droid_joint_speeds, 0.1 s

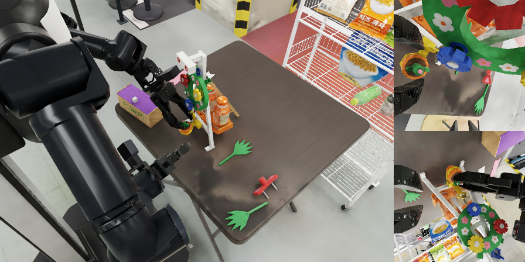R joints 1 -57 73 -113 7 23 -50, 306 -157 -7, 91 29 -30, 40 -44 81, 27. L joints -26 31 -60 -93 25 35 -21, 394 -47 -55, 21 -68 -71, -93 -36 7, 60. Camera -38 -644 820, 39 49 -78, 78 -63 0

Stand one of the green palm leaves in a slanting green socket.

[0.08, -0.06, -0.20, 0.06, -0.58, -0.34, -0.10, 0.72, 0.06, 0.22, 0.08, -0.36, 0.12, 0.15, 0.03, 0.34]
